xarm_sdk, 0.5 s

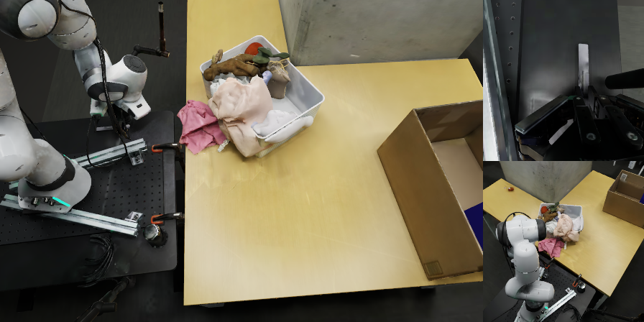R 112 258 17, -45 -3 -89, -6 100 0, 15. Camera 524 -421 1017, 4 44 -89, 100 -8 1
arm.set_servo_cartesian([112.4, 258.2, 17.2, 180.0, -27.0, -176.7])
arm.set_gripper_position(145)

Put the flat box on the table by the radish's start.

arm.set_servo_cartesian([131.3, 243.7, 65.0, 179.5, -26.7, -176.4])
arm.set_gripper_position(0)
